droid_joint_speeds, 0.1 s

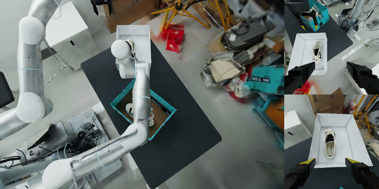R joints -116 7 18 68 -86 30 93, 821 361 226, 21 35 -91, 86 -51 0, 78. L joints 115 62 16 28 48 -20 64, 813 658 375, -15 -24 -96, -86 51 1, 84. Camera 615 -214 1309, 14 22 -96, 86 -50 0

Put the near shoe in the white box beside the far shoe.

[0.03, 0.24, -0.22, 0.22, 0.34, 0.24, -0.51, 0.08, 0.00, 0.00, 0.00, 0.00, 0.00, 0.00, 0.00, 0.01]
